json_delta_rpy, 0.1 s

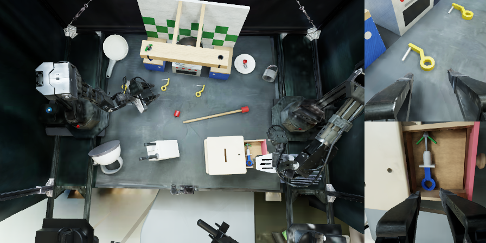R -190 -263 135, 14 28 -95, 3 -96 -28, 24. L 118 162 35, 43 -80 -43, -88 -48 1, 43. Camera -200 22 1029, 18 1 -98, 2 -100 -1

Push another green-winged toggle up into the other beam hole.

{"right": {"position": {"x": 0.5, "y": 1.3, "z": -1.7}}, "left": {"position": {"x": -0.3, "y": 0.2, "z": -0.6}, "grip": 0.68}}
